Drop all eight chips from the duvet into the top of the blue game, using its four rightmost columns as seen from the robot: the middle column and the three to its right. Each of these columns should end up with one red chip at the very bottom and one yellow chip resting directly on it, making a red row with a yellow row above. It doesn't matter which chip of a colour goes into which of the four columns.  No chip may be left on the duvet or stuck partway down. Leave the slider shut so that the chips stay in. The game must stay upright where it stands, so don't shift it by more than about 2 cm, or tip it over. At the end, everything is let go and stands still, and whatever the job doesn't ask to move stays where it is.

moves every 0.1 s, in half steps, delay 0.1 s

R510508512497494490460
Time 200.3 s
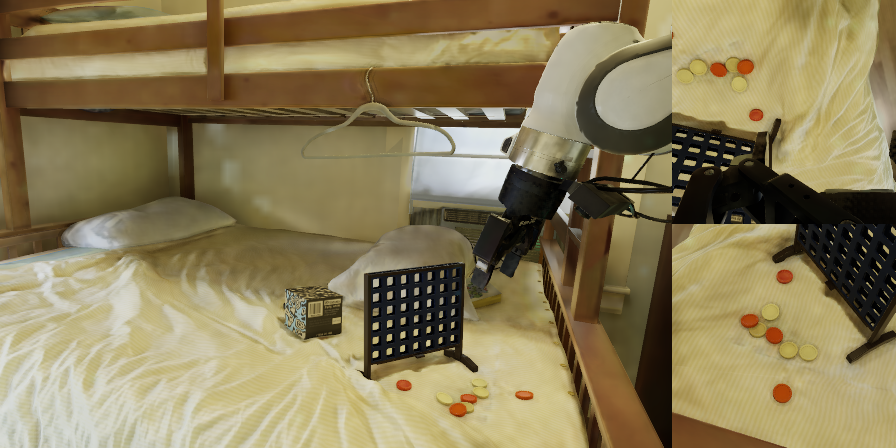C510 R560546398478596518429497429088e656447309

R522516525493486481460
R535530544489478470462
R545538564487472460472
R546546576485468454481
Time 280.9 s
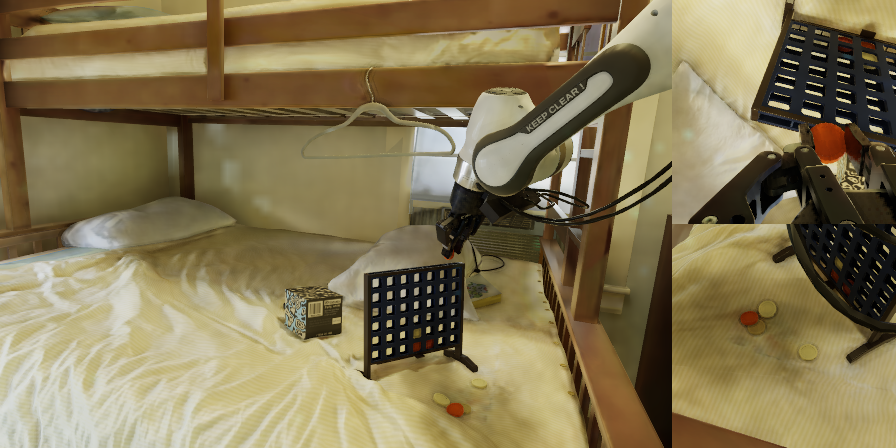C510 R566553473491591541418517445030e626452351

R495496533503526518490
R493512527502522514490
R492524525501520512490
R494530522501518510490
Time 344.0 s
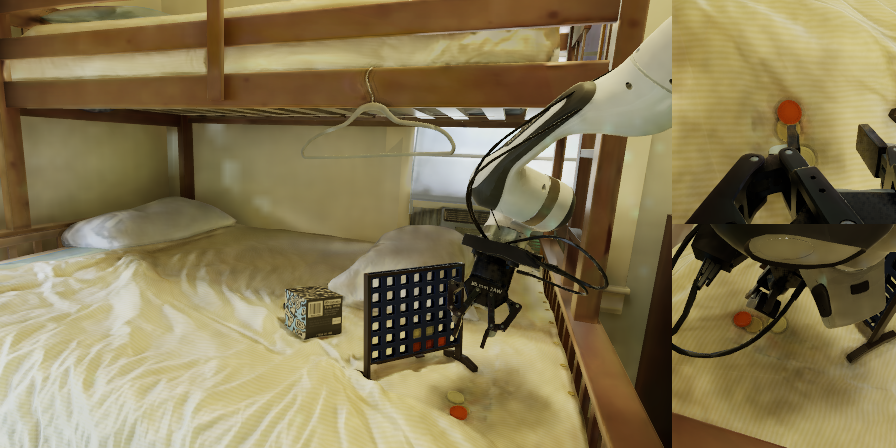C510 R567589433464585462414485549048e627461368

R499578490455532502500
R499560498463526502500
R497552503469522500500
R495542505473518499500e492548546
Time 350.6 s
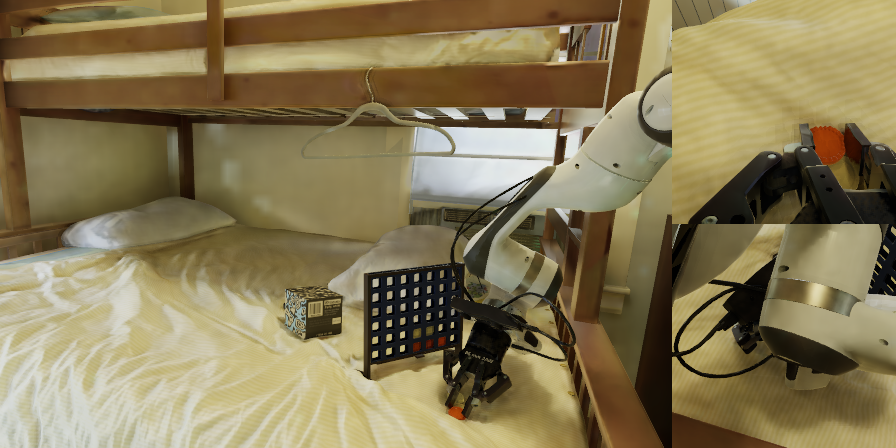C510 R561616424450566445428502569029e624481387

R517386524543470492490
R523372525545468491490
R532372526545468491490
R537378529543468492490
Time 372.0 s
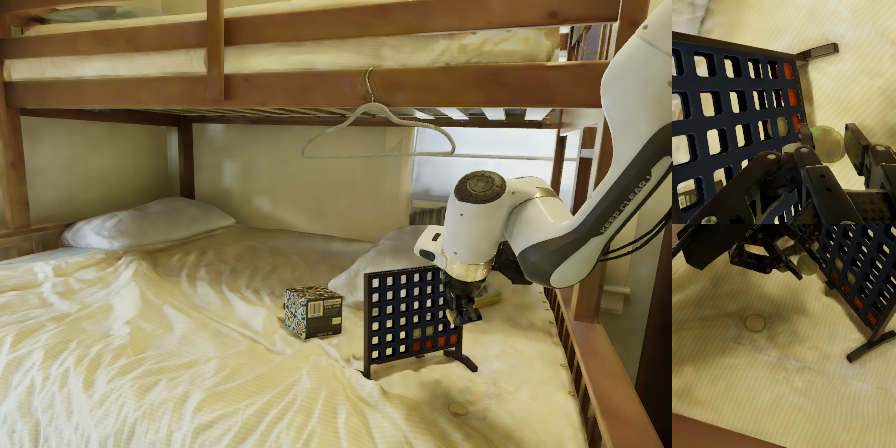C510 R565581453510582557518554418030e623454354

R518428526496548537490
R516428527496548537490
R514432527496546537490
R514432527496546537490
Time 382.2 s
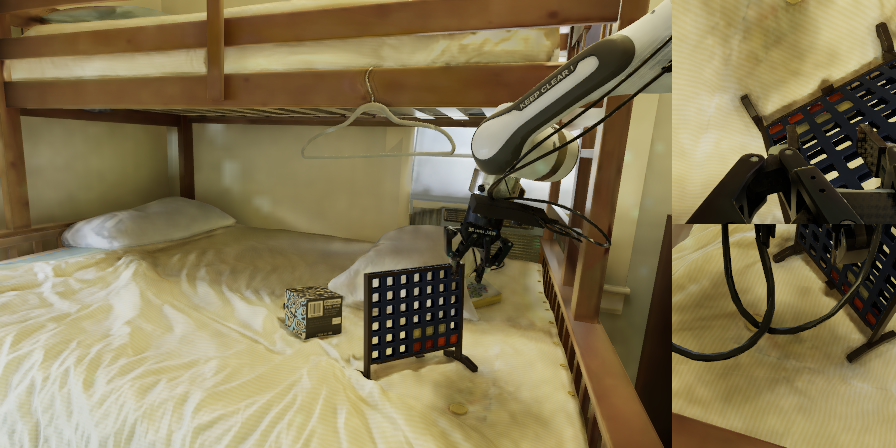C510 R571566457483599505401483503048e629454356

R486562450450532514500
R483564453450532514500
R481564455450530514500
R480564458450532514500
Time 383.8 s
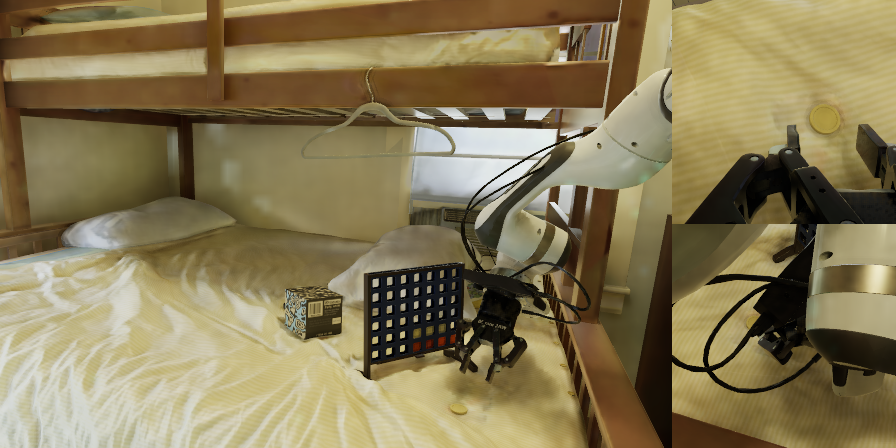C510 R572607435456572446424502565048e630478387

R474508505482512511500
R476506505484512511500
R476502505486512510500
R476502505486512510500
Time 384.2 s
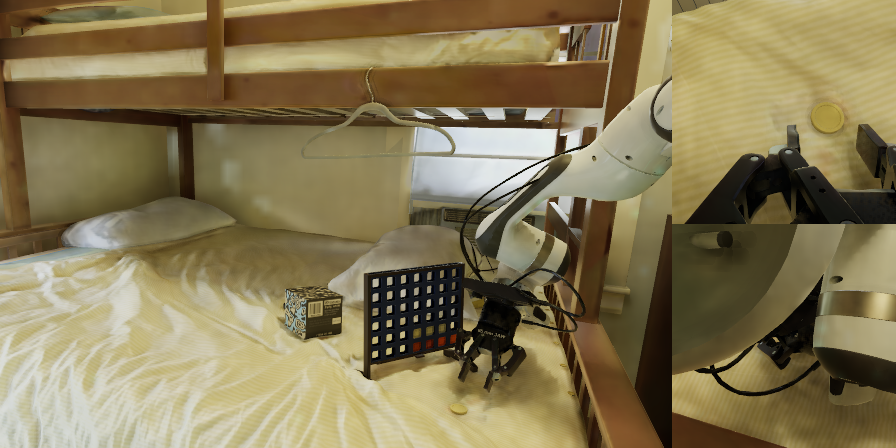C510 R572610434453568444427506568048e631482389

R477502506486510510500
R477498506487510512500
R477494508491508511500
R479490508493506510500
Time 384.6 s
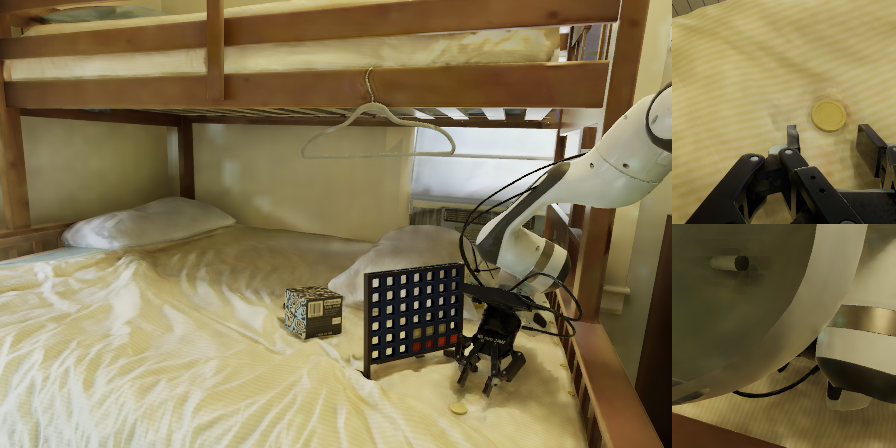C510 R572613434451565442429508570048e631485391

R479486506494506510500
R477482506494504510500
R479482506494504510500
R483486505496504507500
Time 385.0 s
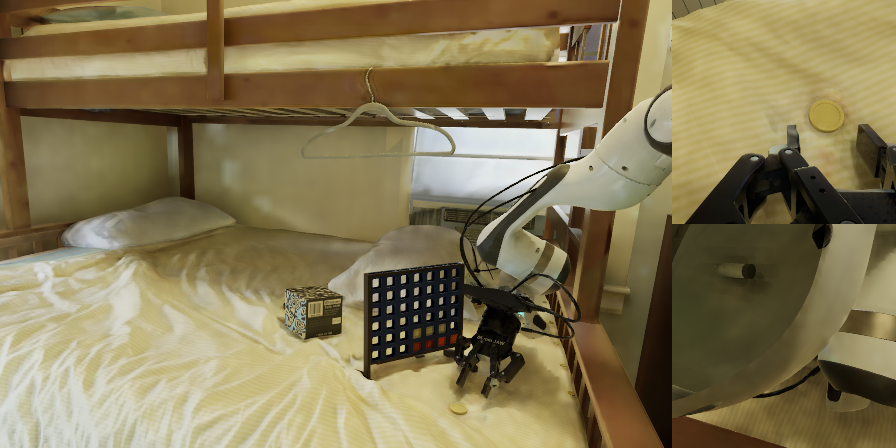C510 R571613434449564442430508570048e631486392

R488492503497504505500
R494498502
hold
hold
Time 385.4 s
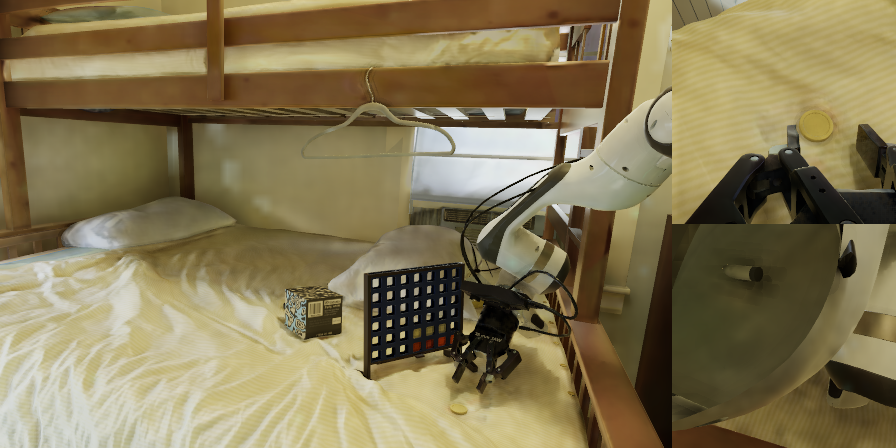C510 R569611435446561442431507572048e632487392

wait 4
R492510488499500502500
R485518477
R485520477497500503500
R484526473
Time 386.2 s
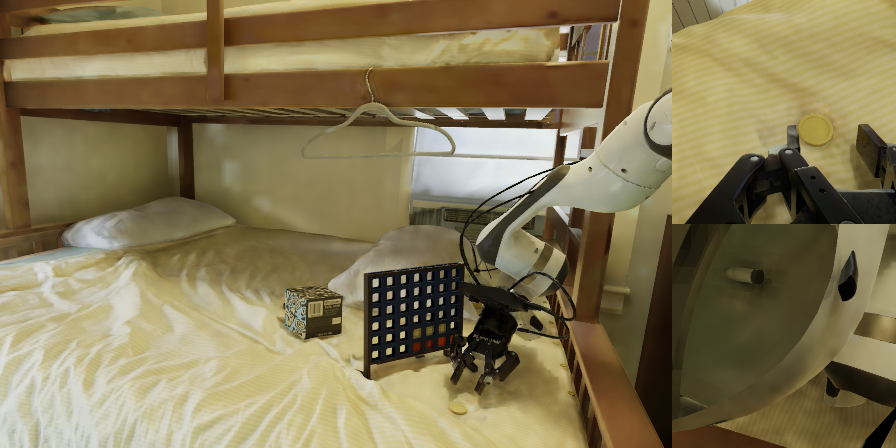C510 R568612434446560441431508572048e632488393

R487526477
R488526478
R489524482
R491524484
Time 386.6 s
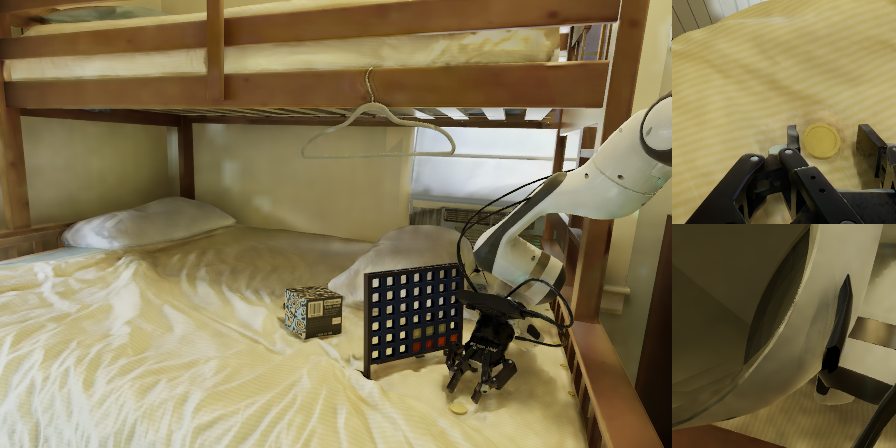C510 R565615431445558440431509572048e631489394

R492526486506498498500
R494526487506498498500
R495526491508498500500
R498526492508498500500
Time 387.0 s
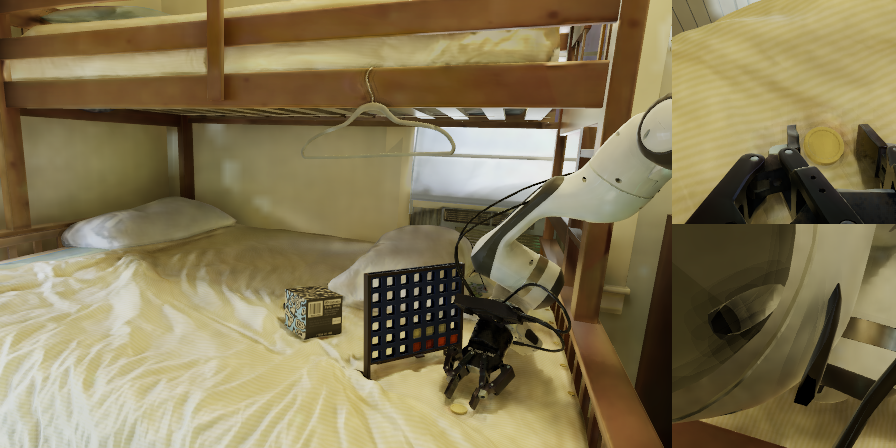C510 R564616430445557439431509572048e631490394

R500520494508498500500
R501516496506498500500
R501514496506498500500
R501512496506498500500
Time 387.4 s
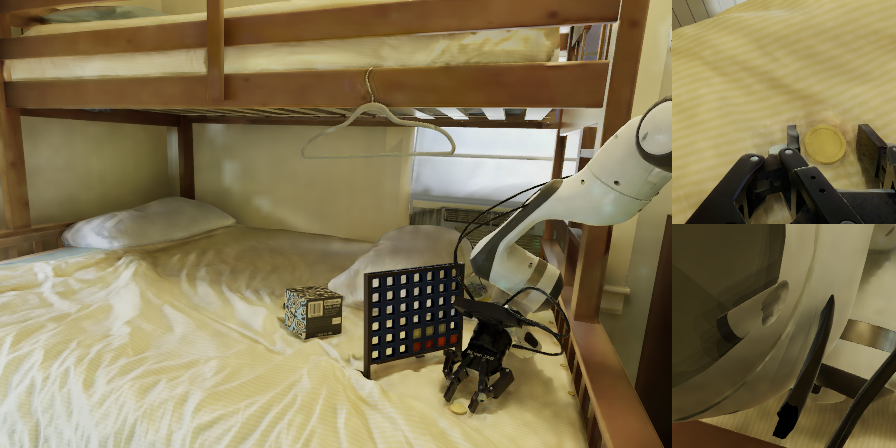C510 R564618429445557440431509572048e631491394

R501512498508498500460
R501510496506498498460
R503506495504498499460
R503504495504498499465
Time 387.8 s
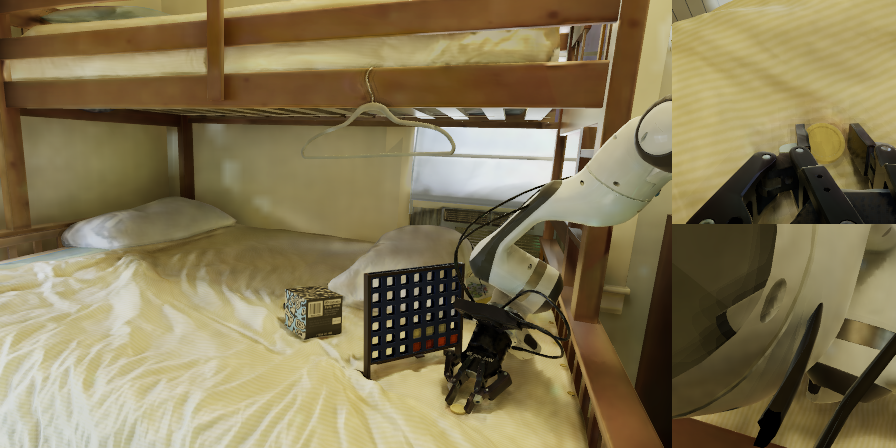C510 R563619430445558440431507572032e630491394

R505504496503500497471
R507504496501500498471
R507504496501500498471
R507504496
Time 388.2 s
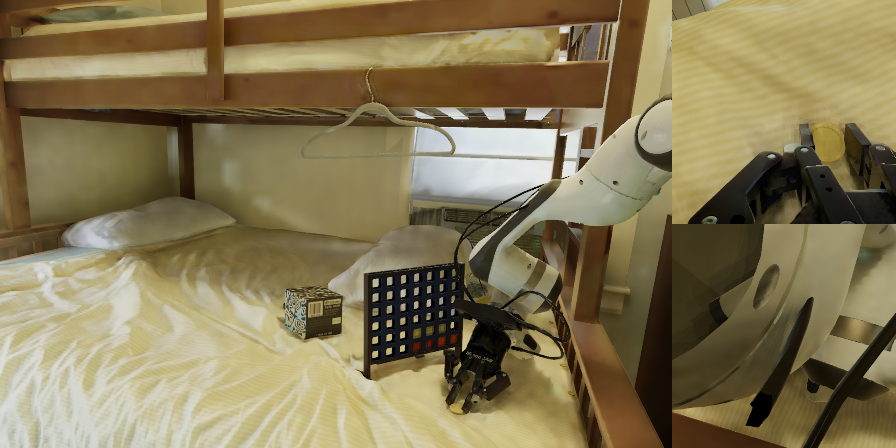C510 R563619429445559441431507572030e630491394

R507504496
R507504496
R505502496
R506502498
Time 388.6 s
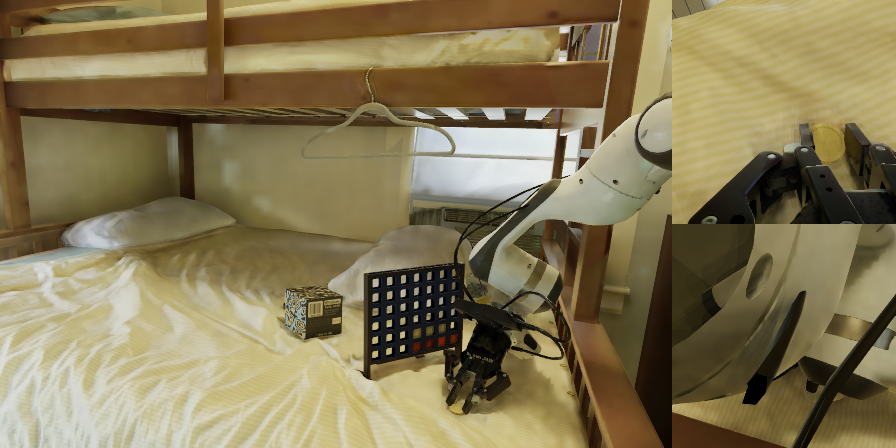C510 R563619429445559441431507572030e630490394

R506502498
R504502499
R504502499
R504500499
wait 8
R504484501510492497490
R505466503518486497490
R508438508532476495490
R509412516542470493490
R505390524546468493490
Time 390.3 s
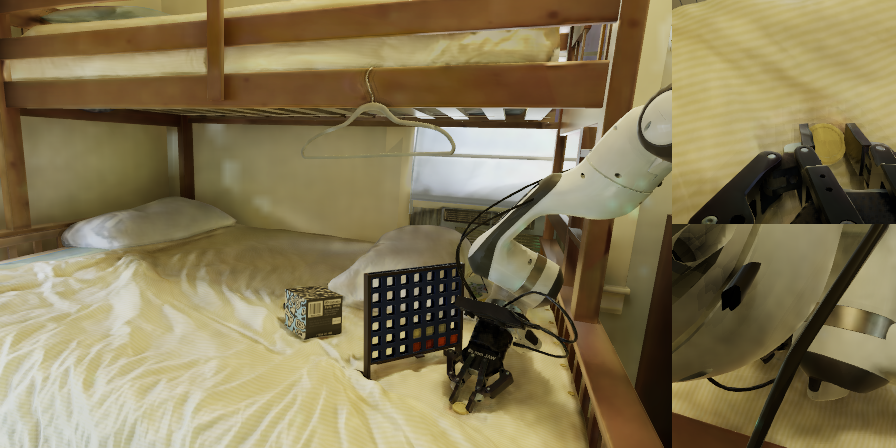C510 R565618429448563443427503569030e629487392

R502376531548466495490
R505374534548466495490
R508380535546466495490
R511386539546468495490
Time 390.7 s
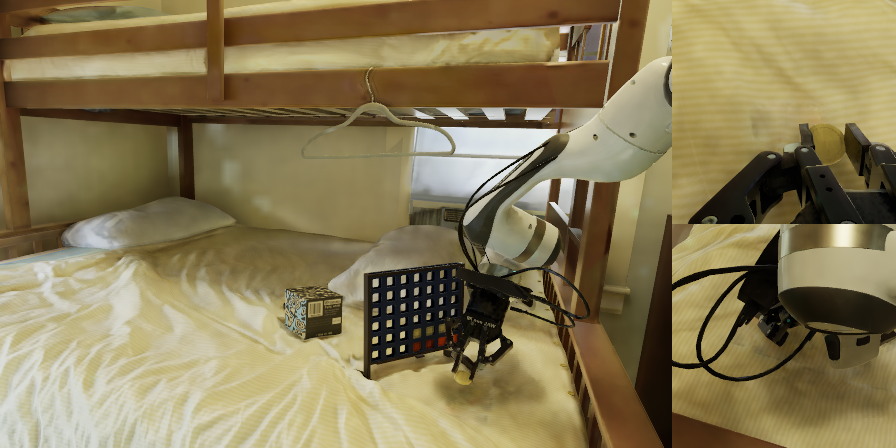C510 R566605434459577451417490554030e627475383

R511392540546468495490
R510396545546468495490
R509396547546466495490
R508398550546466495490
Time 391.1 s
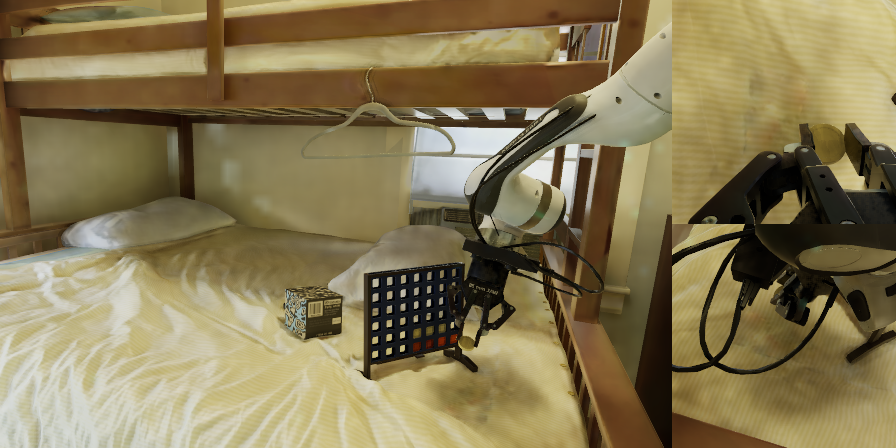C510 R569591441469588465409482536030e628465373

R506398552546466495490
R505400557546466495490
R506402559546468495490
R505404561546468495490
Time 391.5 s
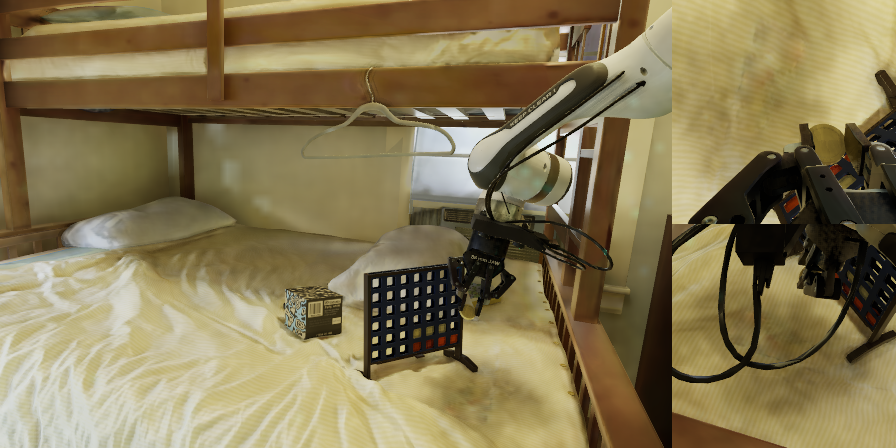C510 R571577451476596485403478512030e629458364

R505406563546466495490
R502408566546466495490
R500410568546466495490
R499414571546466495490
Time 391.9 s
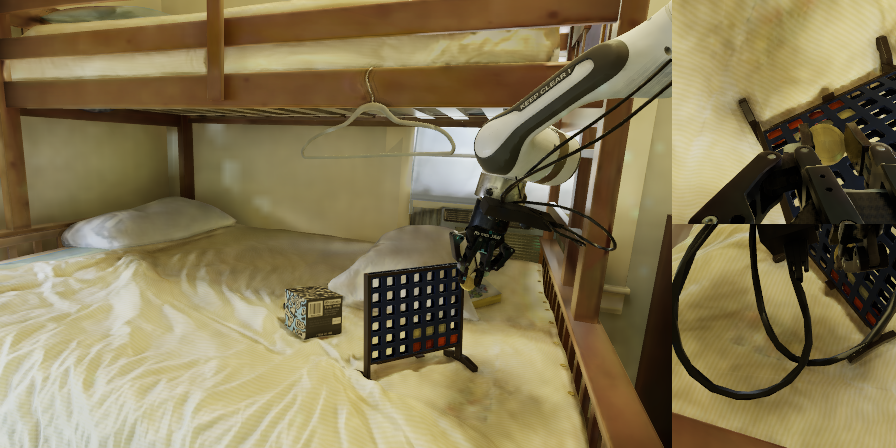C510 R573565461480598504402480491030e630454358

R496418576546466495490
R492430577546468493490
R490442575540472495490
R489454563534476497490
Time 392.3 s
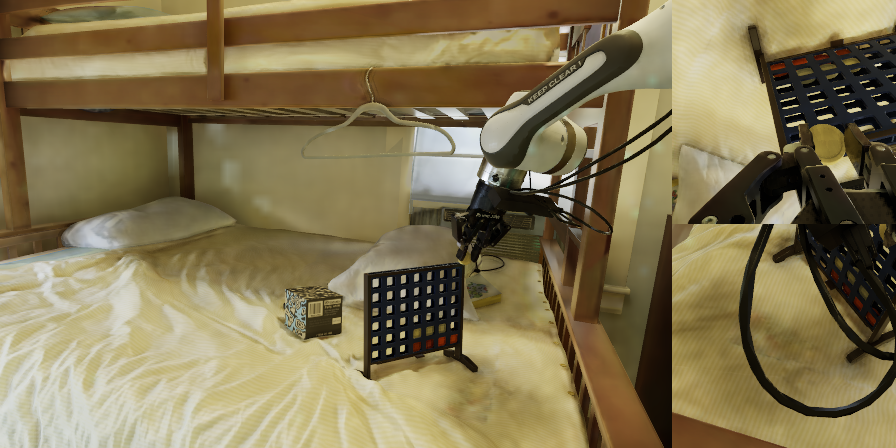C510 R574556472480595524405487471030e631453355

R485476552528480496490
R483494544524482497490
R482506538520484498490
R481512534516486500490
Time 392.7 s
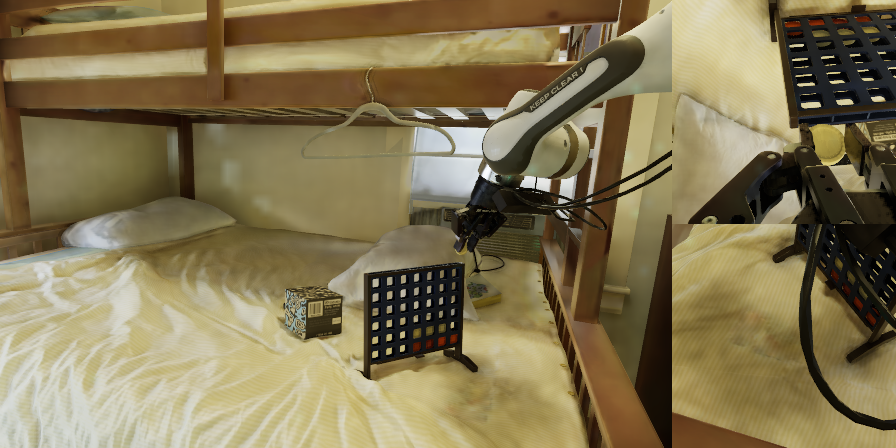C510 R574553479479592534408493461030e631453355

R481508530512490499490
R482506526510492499490
R483504521511494501490
R483504519511492501490
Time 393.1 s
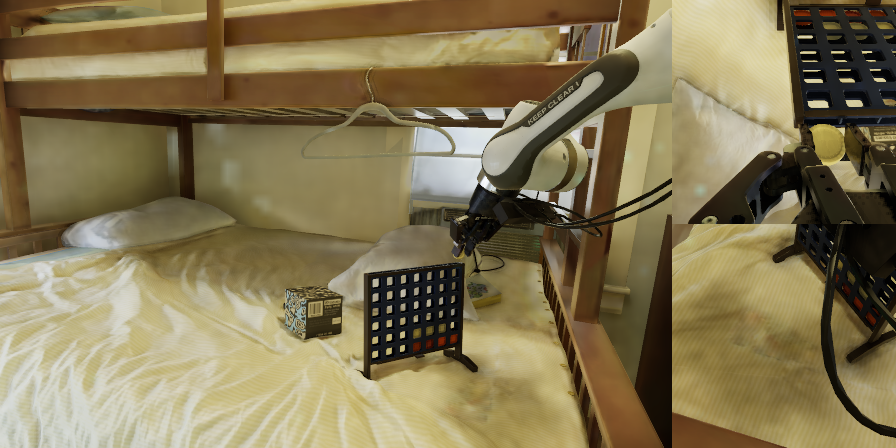C510 R574556481478589539411498455030e631454357

R483508515511492501490
R483504515509494502490
R483498513506496500490
R483492513
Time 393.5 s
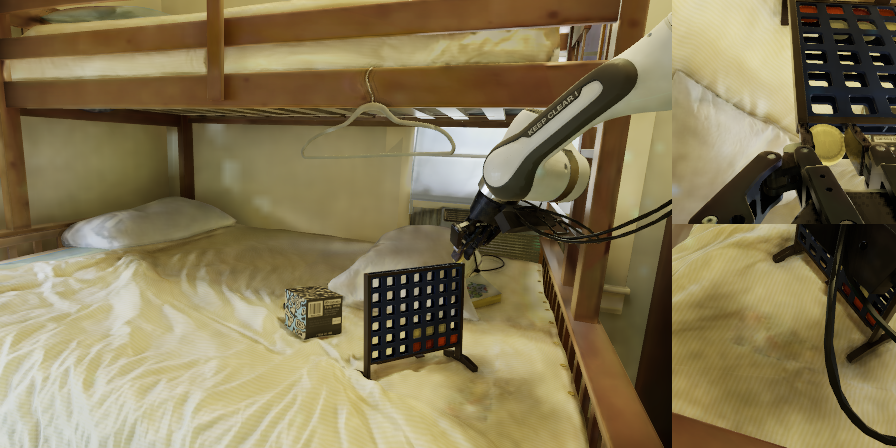C510 R574559482477588542412500453030e630454358

R481488516
R481488516
R481488516
R483488513
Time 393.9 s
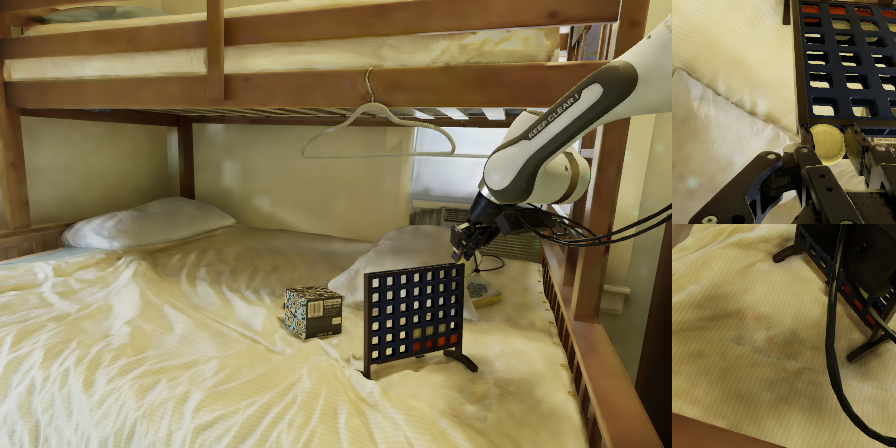C510 R574559482477587543412501452030e630454358

R485490513
R491496511
R496500509
R502504506
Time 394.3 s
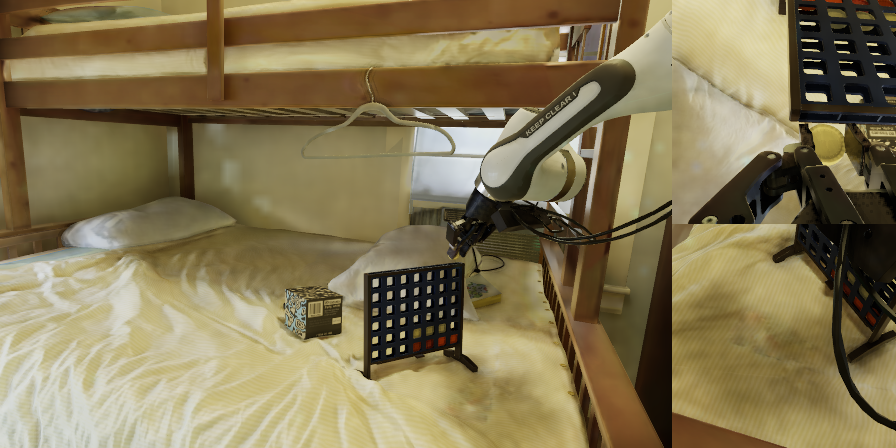C510 R571557483476587544413501451030e630455358

R502504501
hold
R501498496
R501498496
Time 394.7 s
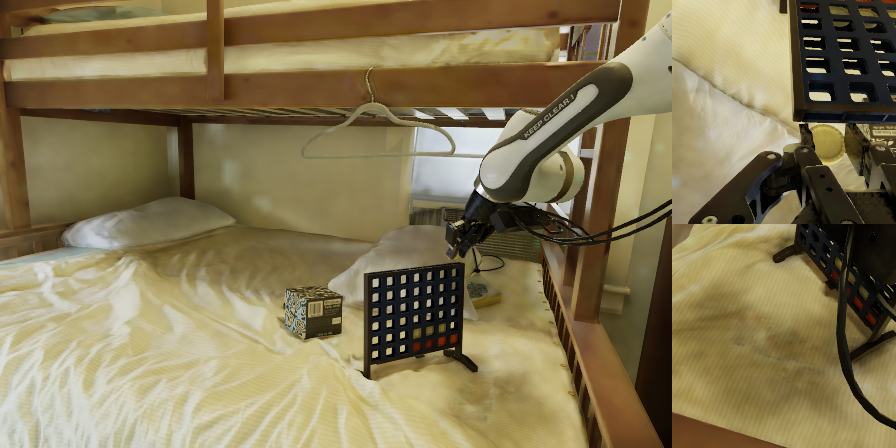C510 R572558484476587544412500452030e630455359

R501498496
R503498495
R503498495
R503498495
R501496498
R501496498
R499502498
R499506496
R499512496
R499518496
R499522496
R499526496
R499524496
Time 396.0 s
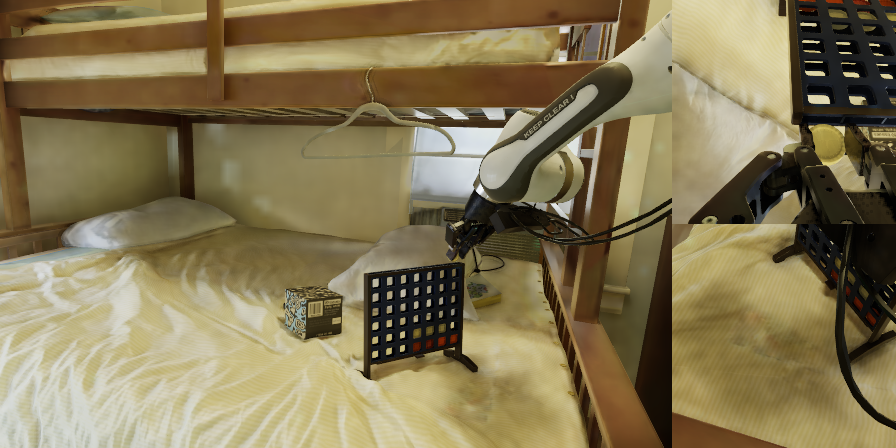C510 R572559483477587543412500452030e630455360

R498518499
R498514501
R498510501
R498510501
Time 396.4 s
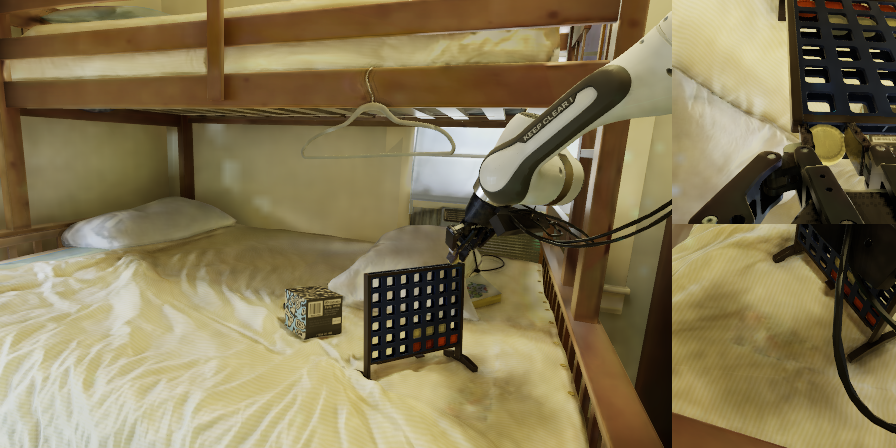C510 R572560483477588542412500452030e630456360

R498510501
R496510501
R496508501
R496504501
hold
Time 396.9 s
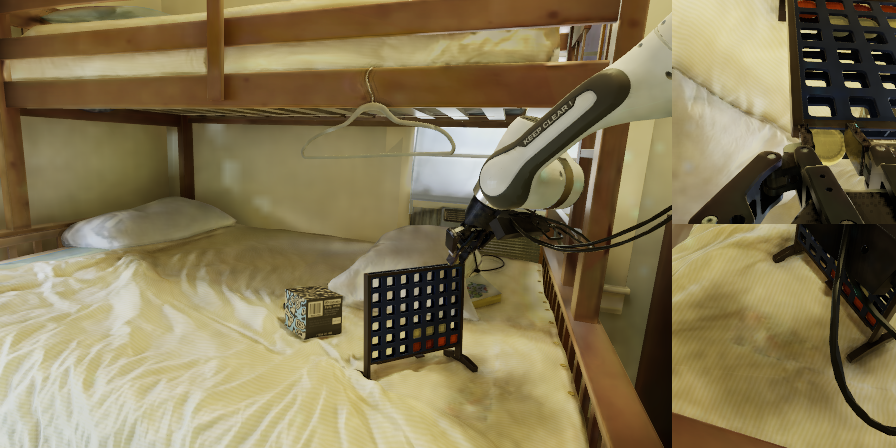C510 R572561483477587543412500452030e630456361

hold
hold
R498498501501500502518
R500498500500500500518
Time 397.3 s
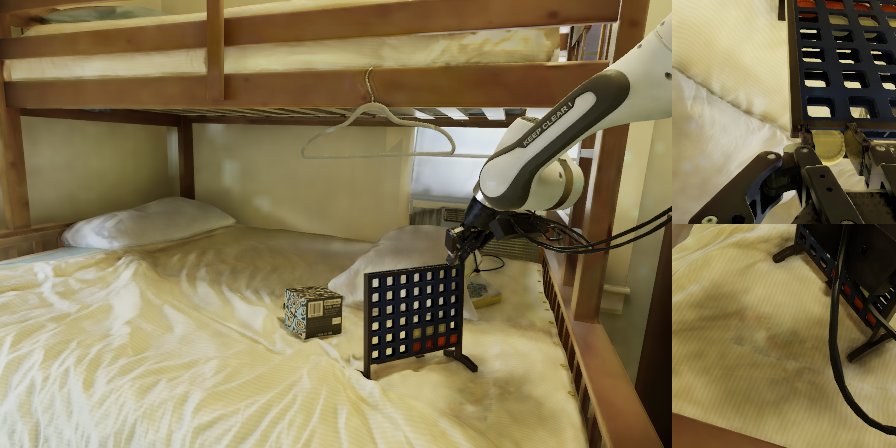C510 R571561483476587544412500452030e630456361

R500500500500500500518
R500500500500500500511
hold
hold
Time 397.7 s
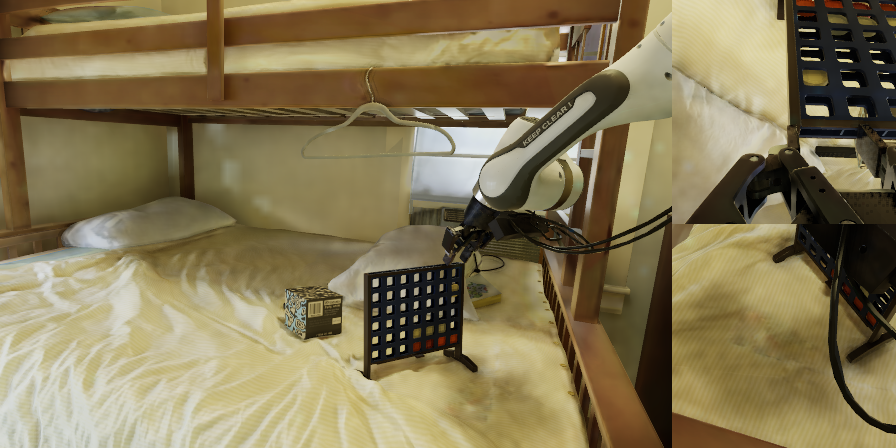C510 R571561483476587544412500452048e629456361

hold
hold
hold
hold
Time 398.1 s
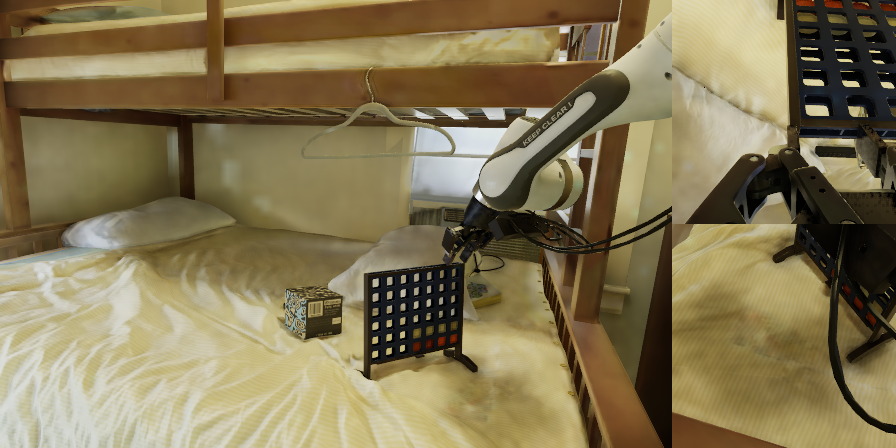C510 R571561483476587544412500452048e629456361

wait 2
R502484493500500500505
R506466486500500500505
R514446467500500500522
R523430448498500501518
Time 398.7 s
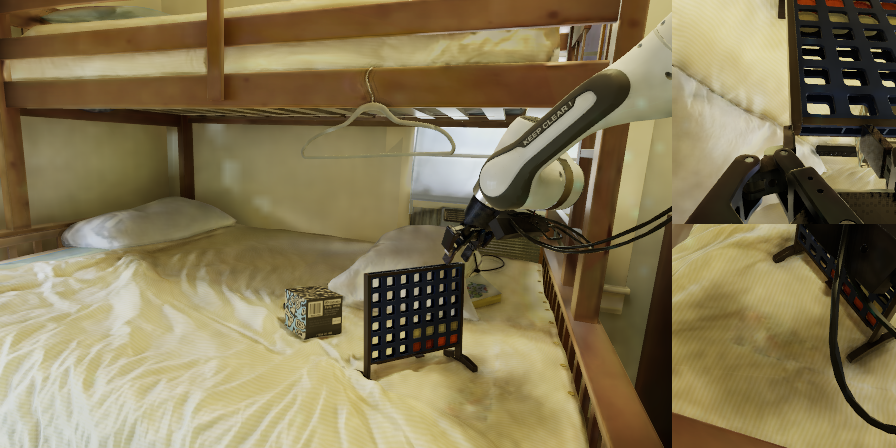C510 R571560483476586544412501452054e630455359

R536416421498500501533
R543408403496498499524
R545416402495498497515
R541428408497496497507
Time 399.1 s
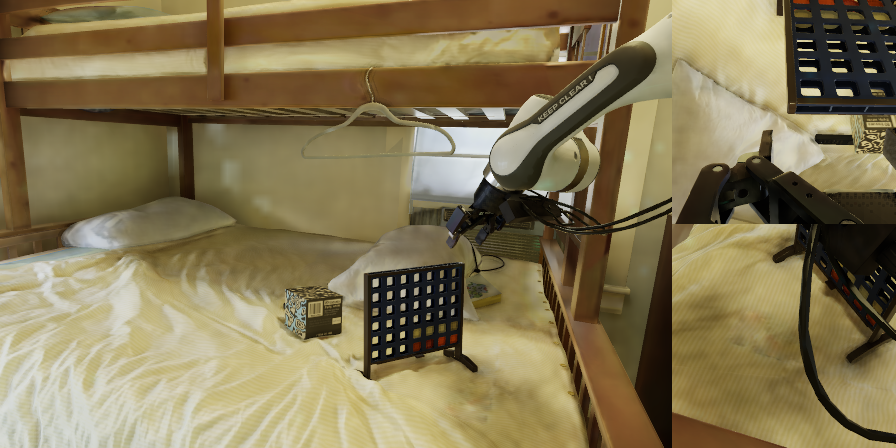C510 R574550477476586545412500453085e632451351

R533454431
R524478452497496497500
R516496469495496497500
R511502478495496497500
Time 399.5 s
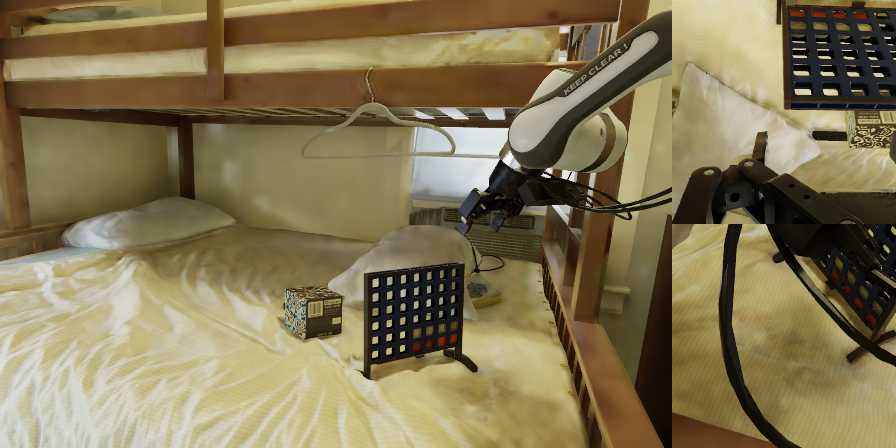C510 R577542470476586546411500453088e635447340

R508502485495496497500
R508500485496496499500
R507496490
R506494492
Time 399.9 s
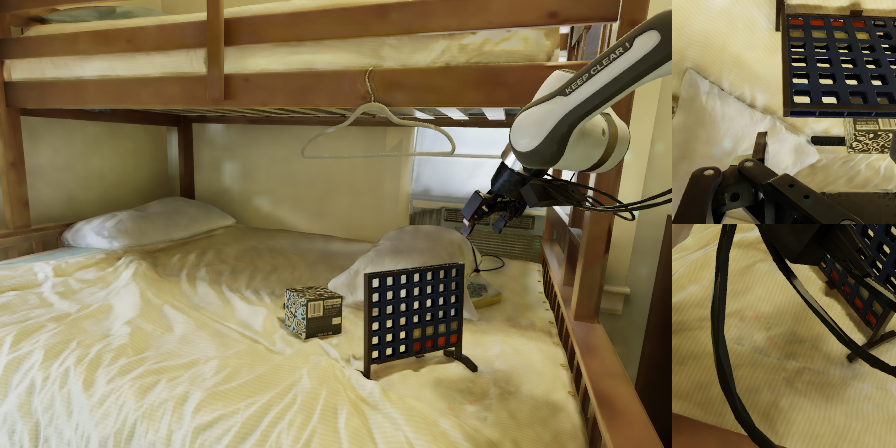C510 R578543468476586544412500453088e635447339

R502494493
R501498496
hold
hold
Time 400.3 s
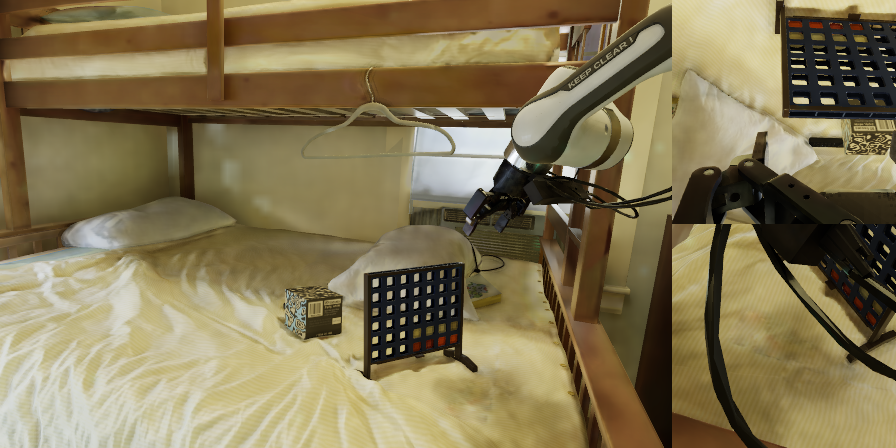C510 R579542467476587543412500452088e636447338

hold
hold
hold
hold
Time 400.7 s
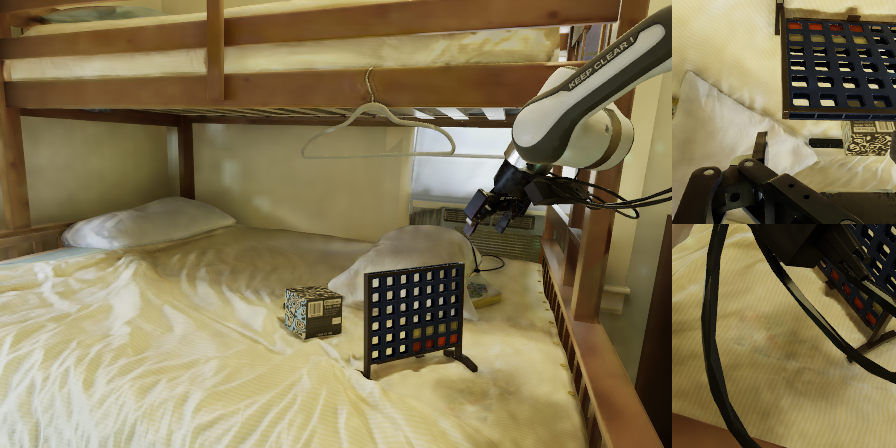C510 R579542467476587543412500452088e636447338

hold
hold
hold
hold
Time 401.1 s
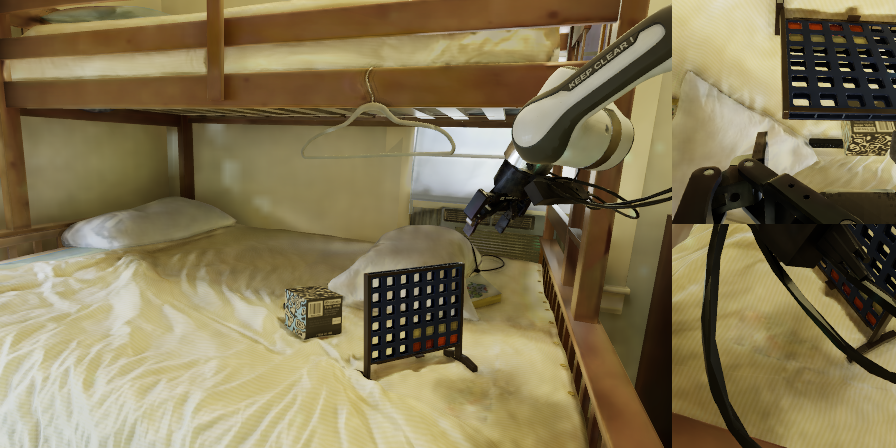C510 R579542467476587543412500452088e636447338

hold
hold
hold
hold
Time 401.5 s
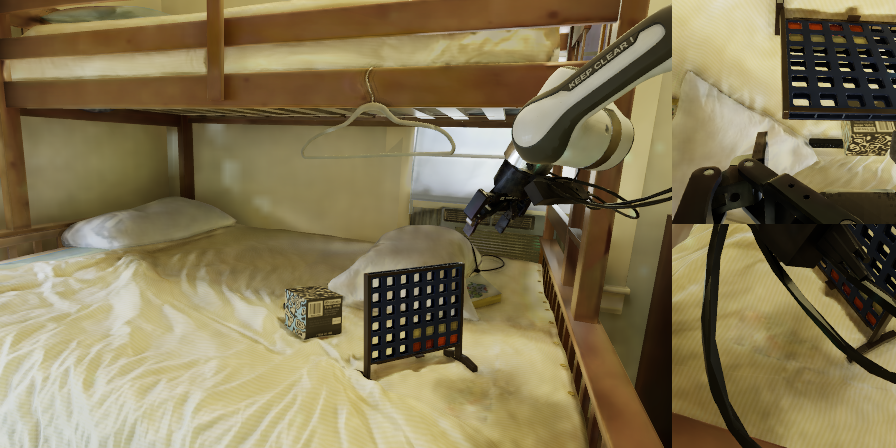C510 R579542467476587543412500452088e636447338

done
